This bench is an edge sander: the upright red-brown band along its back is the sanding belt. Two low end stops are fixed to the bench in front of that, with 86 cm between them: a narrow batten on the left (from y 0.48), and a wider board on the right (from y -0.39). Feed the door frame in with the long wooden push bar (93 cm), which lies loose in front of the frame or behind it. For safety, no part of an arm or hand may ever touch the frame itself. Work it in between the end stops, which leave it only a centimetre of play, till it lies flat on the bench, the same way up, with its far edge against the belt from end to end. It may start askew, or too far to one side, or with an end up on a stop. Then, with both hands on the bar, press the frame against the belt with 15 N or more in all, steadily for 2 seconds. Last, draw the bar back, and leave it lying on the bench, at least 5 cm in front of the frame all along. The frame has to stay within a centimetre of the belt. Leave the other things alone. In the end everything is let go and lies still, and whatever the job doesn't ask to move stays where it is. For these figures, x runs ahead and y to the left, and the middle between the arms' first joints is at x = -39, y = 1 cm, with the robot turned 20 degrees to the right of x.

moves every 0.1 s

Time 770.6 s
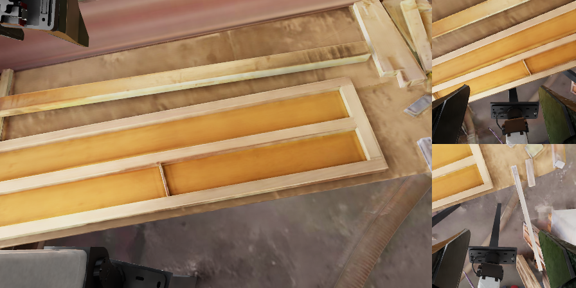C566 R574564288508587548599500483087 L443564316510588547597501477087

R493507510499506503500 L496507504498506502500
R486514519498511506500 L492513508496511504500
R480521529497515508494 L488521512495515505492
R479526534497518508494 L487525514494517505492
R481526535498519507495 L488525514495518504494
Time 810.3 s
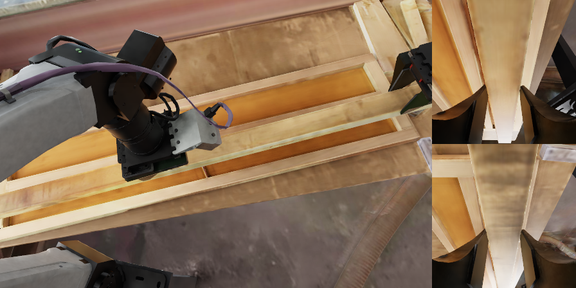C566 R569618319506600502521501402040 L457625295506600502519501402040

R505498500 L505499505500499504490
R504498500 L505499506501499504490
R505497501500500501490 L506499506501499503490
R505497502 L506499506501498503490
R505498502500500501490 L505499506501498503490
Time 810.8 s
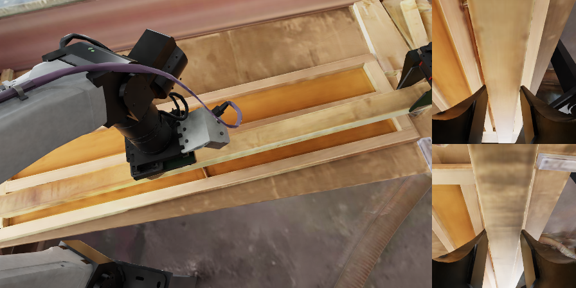C566 R573618319507600502521501402040 L460625295507600502519501402040

R502499500 L503499505501499504490
L500499505500499504490
R498500499 L499498505500499504490
R497500499 L498498505500499504490
R497500500 L497498504501499504490
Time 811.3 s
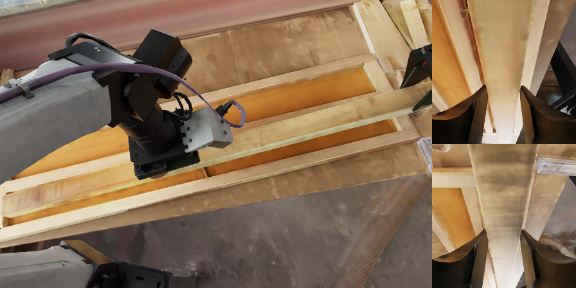C566 R574618319507600502521501402040 L461625296507600502519501402040

R497500500 L497498504501499504490
R496499500 L497498504501499504490
R496499499 L497498503501499504490
R495500499 L496498502501498504490
R496500499 L495499500500498503490
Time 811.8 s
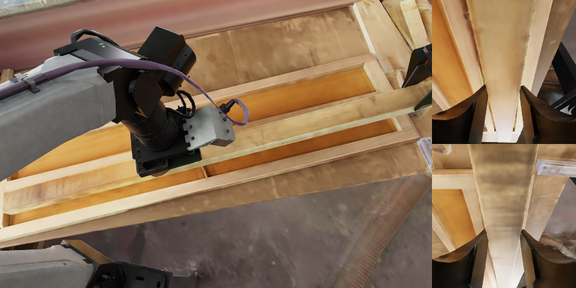C566 R574617319507600503520501402040 L462625297506600502518501402040

R497500499 L496499500500498503490
R497500500 L496500501
R498500500 L496500500
R498500500 L496500500
R498500500 L497500500
R498500500 L497500500
L498500500
L498501499
L498501499
L498501499
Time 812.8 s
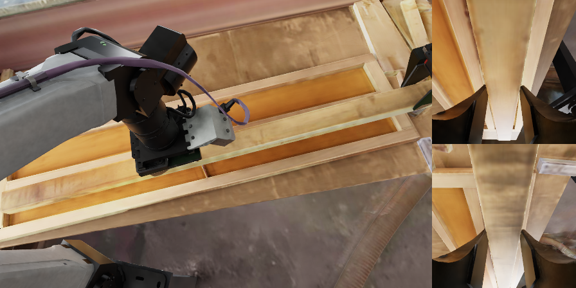C566 R574617320506600503520502402040 L461625297504600503519502402040

hold
R499502500 L499503500
R499504501 L500505501
R499508504 L499509503
R499511506499500499490 L500511504
R499511507 L500512505500500499490
R500510507 L500513507
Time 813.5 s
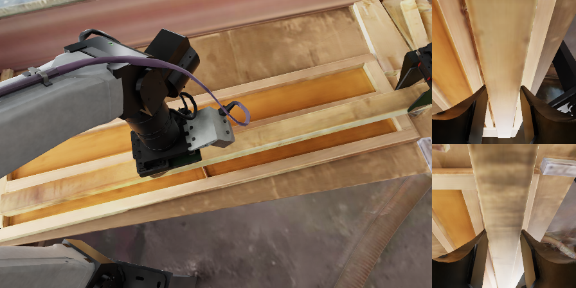C566 R573621320505600501521500402040 L461626296501600500520500402040

R500508508 L501513508501500497490
R501508508500500498490 L501514509501500496490
R502506507 L501512508502500496490
R502505506 L502511507502500496490
R503504504 L503511507502501496490
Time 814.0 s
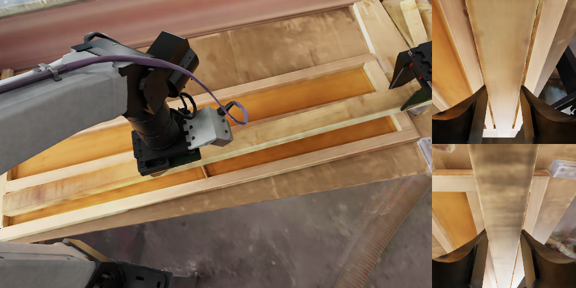C566 R572623323504600501522500402040 L460629298501600500521500402040

R504503502 L503509507502501496490
R504503501 L503509506502501496490
R504502501 L503507505502501496490
R504501500 L503507505502501496490
R504501500 L503507505502501496490
R504501500 L503507505502501496490
